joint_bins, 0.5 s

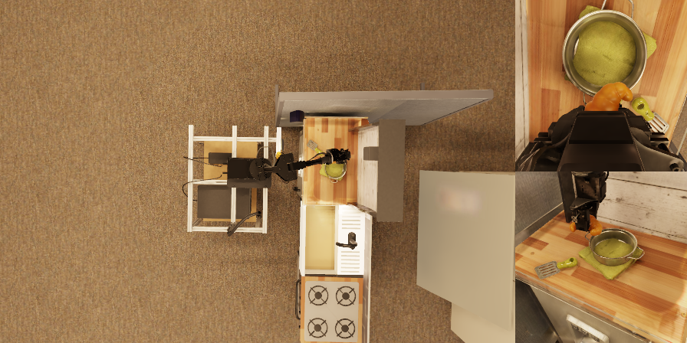R joints 12 16 14 2 62 92, 328 65 77, -2 0 -100, -99 -15 2, 33. Camera 20 47 2026, -2 -3 -100, 100 2 -2

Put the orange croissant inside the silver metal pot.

104 136 136 129 110 62 134
